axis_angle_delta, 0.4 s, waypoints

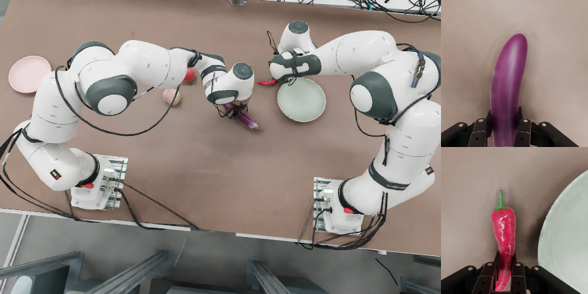R 523 -232 19, 0 0 -100, -74 -67 0, 18. L 331 -57 18, 0 0 -100, 82 -57 0, 35. Camera -141 -15 1136, 26 2 -96, 9 -100 1

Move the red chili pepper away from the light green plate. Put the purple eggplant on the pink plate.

right position: 0.4 0.0 0.0; rotation: -0.48 0.88 0.02 0.2; gripper: 0.0
left position: 0.0 0.1 1.1; rotation: -0.06 0.79 -0.62 0.1; gripper: 0.0
